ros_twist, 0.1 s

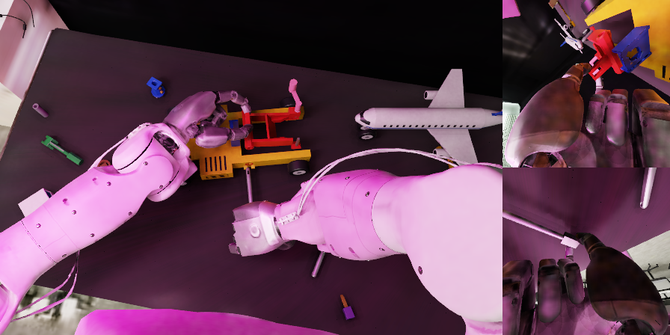R 306 7 36, 8 3 -100, 7 -100 -3, 17, tips -45 -83 196, -44 -109 196, -26 -78 97, -6 -81 91, 13 -87 80. L 524 56 128, 19 -81 -56, 94 31 -13, 23, tips -48 83 192, -49 115 193, -28 80 95, -8 83 91, 11 89 80. Camera 220 2 802, 30 5 -95, 16 -99 0

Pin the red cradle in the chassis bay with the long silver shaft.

right_twist: {linear: {x: 0.000, y: 0.000, z: 0.000}, angular: {x: 0.00, y: 0.00, z: 0.00}}
right_gripper: {position: 0.000}
right_thumb: {thumb_x: 0.000, thumb_y: 0.000, thumb_z: 0.000}
right_index: {index_x: 0.000, index_y: 0.000, index_z: 0.000}
right_middle: {middle_x: 0.000, middle_y: 0.000, middle_z: 0.000}
right_ring: {ring_x: 0.000, ring_y: 0.000, ring_z: 0.000}
right_little: {little_x: 0.000, little_y: 0.000, little_z: 0.000}
left_twist: {linear: {x: 0.000, y: 0.000, z: -0.018}, angular: {x: 0.00, y: 0.00, z: 0.00}}
left_gripper: {position: 0.000}
left_thumb: {thumb_x: 0.000, thumb_y: 0.000, thumb_z: 0.000}
left_index: {index_x: 0.000, index_y: 0.000, index_z: 0.000}
left_middle: {middle_x: 0.000, middle_y: 0.000, middle_z: 0.000}
left_ring: {ring_x: 0.000, ring_y: 0.000, ring_z: 0.000}
left_little: {little_x: 0.000, little_y: 0.000, little_z: 0.000}
